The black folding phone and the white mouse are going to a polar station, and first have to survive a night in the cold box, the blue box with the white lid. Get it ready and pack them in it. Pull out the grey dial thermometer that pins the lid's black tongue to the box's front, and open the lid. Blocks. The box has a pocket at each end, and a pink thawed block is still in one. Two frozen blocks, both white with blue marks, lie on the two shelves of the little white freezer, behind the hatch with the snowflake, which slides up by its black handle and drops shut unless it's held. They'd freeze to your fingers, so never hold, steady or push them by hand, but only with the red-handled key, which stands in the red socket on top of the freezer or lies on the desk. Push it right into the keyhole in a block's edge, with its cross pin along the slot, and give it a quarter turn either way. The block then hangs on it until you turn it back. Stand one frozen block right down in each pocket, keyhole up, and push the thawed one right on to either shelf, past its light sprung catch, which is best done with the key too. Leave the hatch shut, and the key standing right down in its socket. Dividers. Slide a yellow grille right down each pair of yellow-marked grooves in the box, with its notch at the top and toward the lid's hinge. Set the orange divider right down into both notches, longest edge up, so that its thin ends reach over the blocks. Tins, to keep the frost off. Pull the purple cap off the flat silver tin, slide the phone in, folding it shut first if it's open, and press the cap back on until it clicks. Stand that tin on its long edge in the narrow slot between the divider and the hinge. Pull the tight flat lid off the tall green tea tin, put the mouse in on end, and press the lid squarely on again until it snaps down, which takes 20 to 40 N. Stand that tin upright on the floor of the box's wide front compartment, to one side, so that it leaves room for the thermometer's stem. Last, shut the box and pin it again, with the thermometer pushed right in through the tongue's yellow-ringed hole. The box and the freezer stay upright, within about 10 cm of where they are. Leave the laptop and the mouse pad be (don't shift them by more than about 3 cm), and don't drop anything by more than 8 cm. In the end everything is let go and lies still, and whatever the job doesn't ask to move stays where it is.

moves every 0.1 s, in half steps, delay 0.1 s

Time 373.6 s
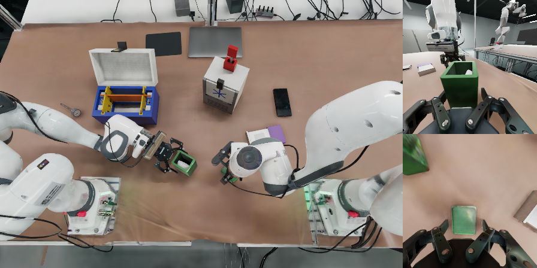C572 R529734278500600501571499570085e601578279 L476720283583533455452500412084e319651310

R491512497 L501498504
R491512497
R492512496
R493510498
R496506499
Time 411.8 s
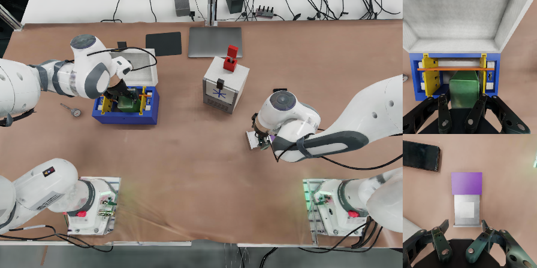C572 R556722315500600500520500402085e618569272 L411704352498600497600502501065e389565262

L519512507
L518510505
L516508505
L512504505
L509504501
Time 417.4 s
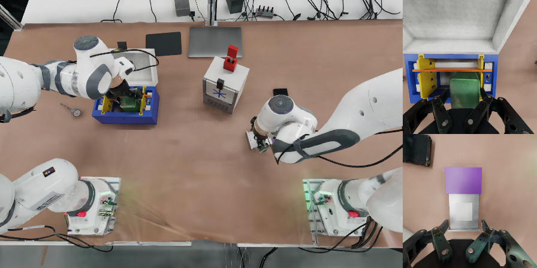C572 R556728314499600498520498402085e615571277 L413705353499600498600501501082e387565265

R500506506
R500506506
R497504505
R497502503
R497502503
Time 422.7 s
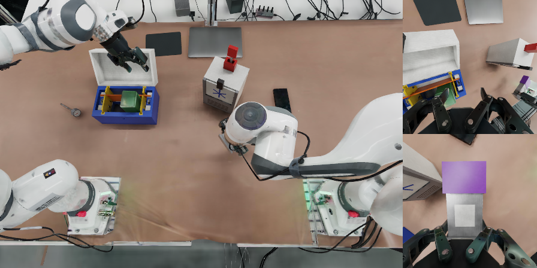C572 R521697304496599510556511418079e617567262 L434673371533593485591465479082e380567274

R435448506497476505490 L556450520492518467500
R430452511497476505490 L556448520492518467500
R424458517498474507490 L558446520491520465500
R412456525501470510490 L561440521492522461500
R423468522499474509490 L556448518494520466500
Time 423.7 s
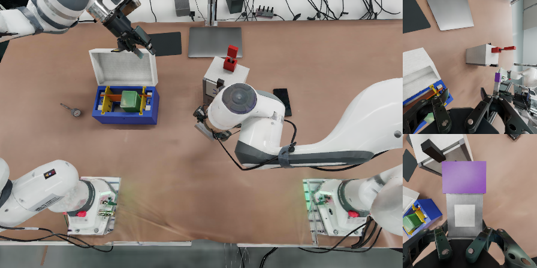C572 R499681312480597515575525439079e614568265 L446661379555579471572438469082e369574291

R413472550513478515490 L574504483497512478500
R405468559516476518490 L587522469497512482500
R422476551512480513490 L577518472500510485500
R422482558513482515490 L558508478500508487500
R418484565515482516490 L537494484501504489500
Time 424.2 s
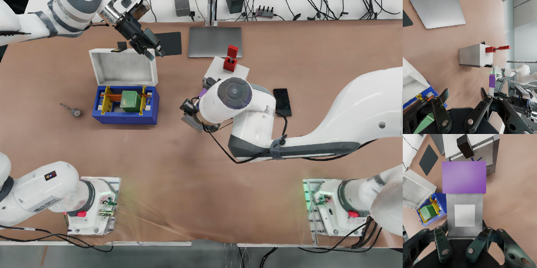C572 R487676319469593520578537450079e610571270 L455665378559574466566432468082e368578297

R410482574517482520490 L522486491501504489500
R423488562514486517490 L519484492503504491500
R427494569512488517490 L518484490503504491500e514492490
R427498577512490519490 L518484490503504491500
R425498588513490521490 L514488491502502493500
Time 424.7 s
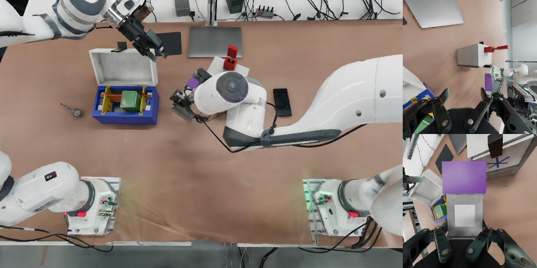C572 R476674329458587525577549459079e606575276 L458665378561572466564430467082e368578298

R437500574512492517490 L506492492
R443506578509494516490 L500496494
R444508584510496518490 L496498493
R447508592510496520490 L496498495
R452506582509496516490 L496498495
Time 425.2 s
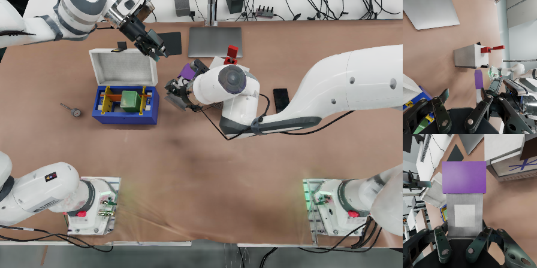C572 R469676342448581528572559463079e601580283 L459664377562570466562429466082e369578297

R459508576509498514490 L497500497
R462506568508498512490
R467502563508498512490
R471500555507498510490
R473498548507498508490
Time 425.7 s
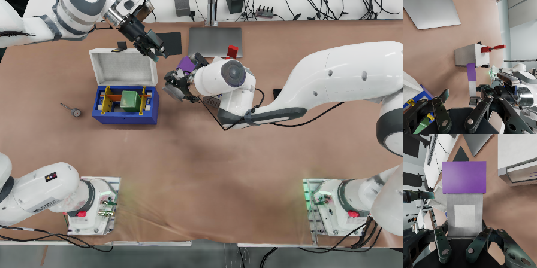C572 R466679353443576531566565463079e597585289 L459664376562571467563430466082e370577296

R476498543506498506490
R476496539506498506490
R476496539506498506490
R478496538506498506490
R478496538506498506490
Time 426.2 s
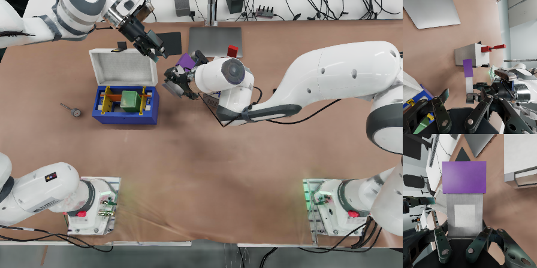C572 R465680358441574532564567463079e595588291 L459664376562571466563430466082e370577296

R479496534506498506490
R479494527506496505490
R480492523506496505490
R481490520505496503490
R483490518505496503490
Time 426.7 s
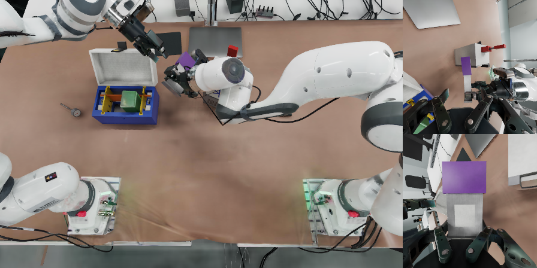C572 R465681360440573533563568463079e595589292 L459664376562571466563430466082e370577296

R484490517505496503490
R486494515
R489498512
R494500506
L503498501
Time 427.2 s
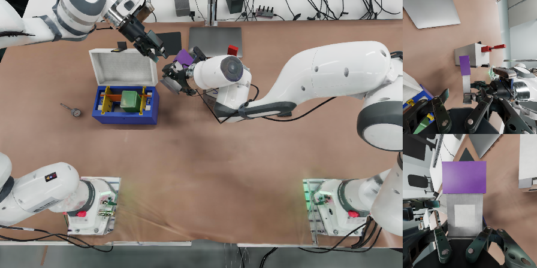C572 R462680362439572533563570466079e594591293 L459664376562571466563430466082e370577296

L503496503
R501498497 L501496502
R503498497 L503496501
R503498497
R503498497
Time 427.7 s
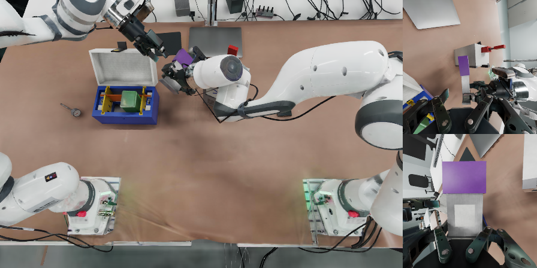C572 R462680362438571533563570466079e594591294 L459664377562571466562429466082e370577296

R503500497
R504500499
R504500499
R504500499
R504500499
R504500499
R504500499 L507514496498498501470
R504500499 L516528491498498501470
R504500499 L525538486498496501471
R504500499 L529546485498494501487
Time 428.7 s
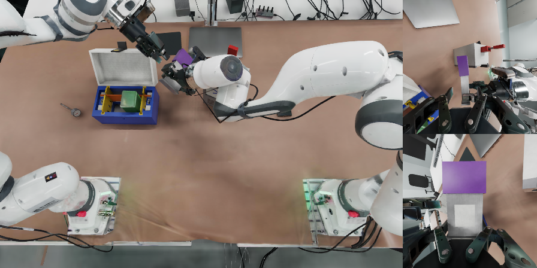C572 R462680362438571533563570466079e594591294 L460665376562570465562429467057e370578297

R504500499 L524542488499494503500
R504500499 L519536488
R503500497 L516530491501496504500
R503498497 L514528491501496504500
R504498499 L508522493503494503500
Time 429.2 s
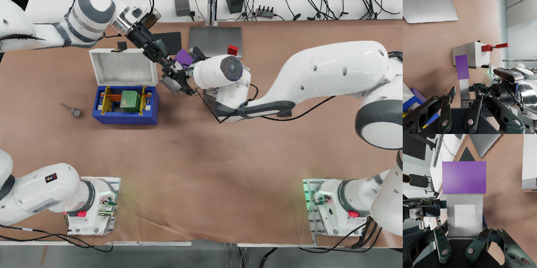C572 R462680362438571533563570466079e594591294 L464669374563569464561427468051e370579299

R502496499 L508522493503494503500
R502496499 L508524493503496503500
R502496499 L510526491502496506500
L510526491501496504500
L506522494503496503500
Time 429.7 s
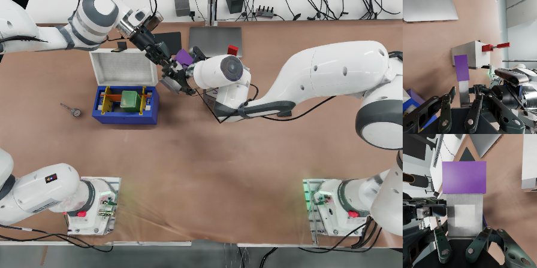C572 R462680362438571533563570466079e594591294 L466671373563569465561427468051e370579299

L503520495503496503500
L501516497503496503500
L499514498503496503500
L499512498503496503500
L499512498503496503500
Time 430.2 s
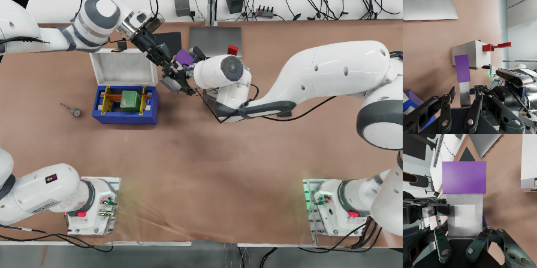C572 R462680362438571533563570466079e594591294 L467673373563569465561427468051e371580300

L499512496
L498508494
L497502497
L497498497
L496496499
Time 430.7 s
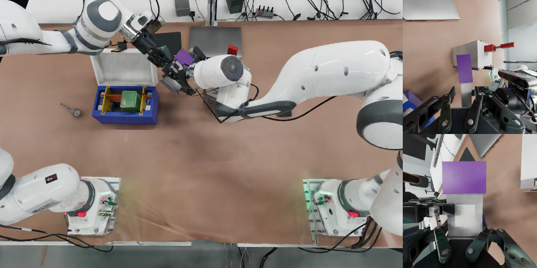C572 R462680362438571533563570466079e594591294 L467675372564569466562428469051e371580300

L496496499
L496496499
L496498499
hold
hold
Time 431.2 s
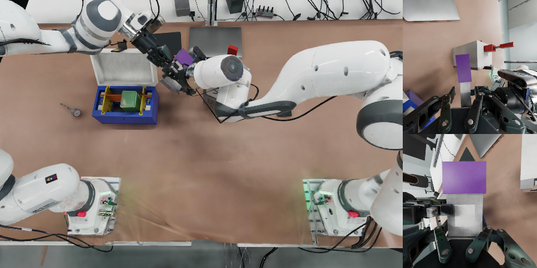C572 R462680362438571533563570466079e594591294 L467674372563570467563429468051e371579299

hold
hold
L498502501498500501460
L498502501498500501460
L500500500498500501460
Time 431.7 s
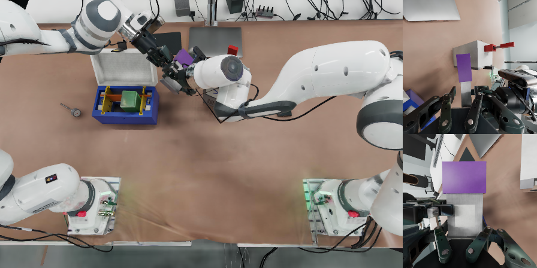C572 R462680362438571533563570466079e594591294 L467674372563570467563429468041e371579298

L502500499498500501467
L498502501501502502474
L498502501501502502474
L498502501501502502474
hold
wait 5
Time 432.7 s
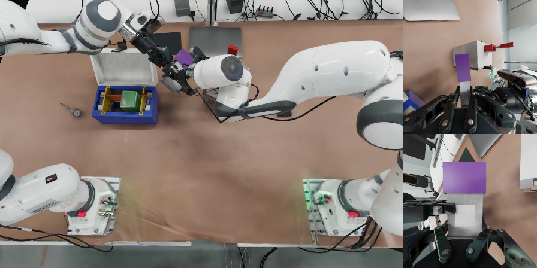C572 R463680362439572533563570466079e594591294 L467674372563570467563429469025e371579299

hold
hold
R498498501501502502514
R498498501501502502507
R498498501501502502507
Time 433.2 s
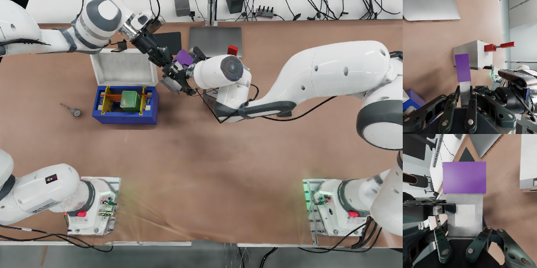C572 R463680362439572533563570466079e594591294 L467674372562571467563429468025e372579299

hold
R501506497 L506496498
R501508497 L510494497
R501508496 L510494497
R501508496 L510494497
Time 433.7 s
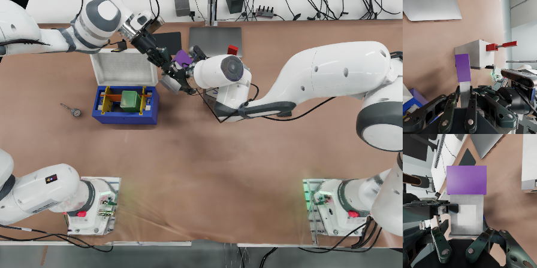C572 R462679363438571534562571466085e594591293 L466675373561572467564430468025e372579299

R501508496 L510494497
R501508497 L510494499
R501508497 L508494500
R501506497 L508494500
R501506497 L506496500
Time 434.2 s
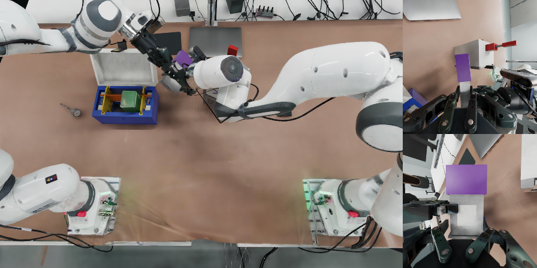C572 R462679362438571534562571466085e594591293 L466675372561571466564430468025e372579299

R502504499 L503496501
R500504500
L497500503
L497500503
L497500503
L497500503
L497500503
hold
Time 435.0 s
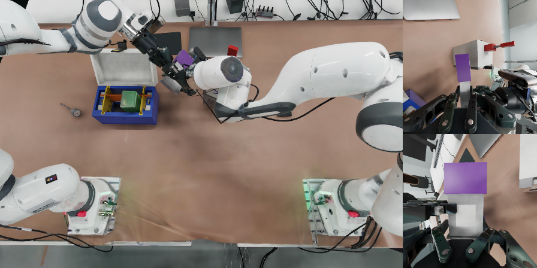C572 R462680362438571534562570466085e594591293 L467674372562570466563429468025e372579299

hold
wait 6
R514482491
R531464484
R547448475
R563434466
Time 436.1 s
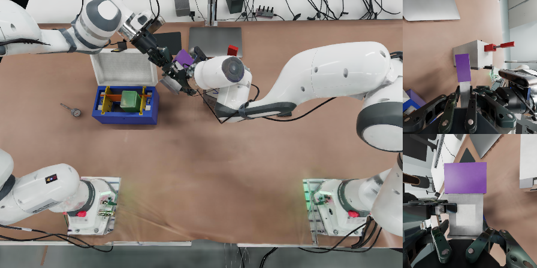C572 R463678362437570534561571466085e595590292 L467674372563570466563429468025e371579299

R569416460495504497500
R571406459491508497500
R568410462488510495500
R560410471480516496500 L471498509511510496490
R548410479472522496500 L445492517522520495490
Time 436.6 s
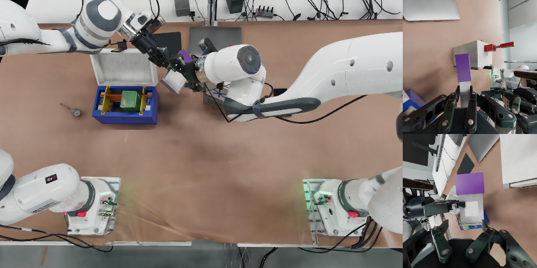C572 R470664359437570533557571458085e604581288 L467674372563570467562429467025e371579299

R536432482478518496500 L443492518522518495490
R531428491476518497500 L432482517524520497490
R526422496473520500500 L425472515529524497490
R522428497475516499500 L433470508527524500490
R525410505469518501500 L429454514532526503490
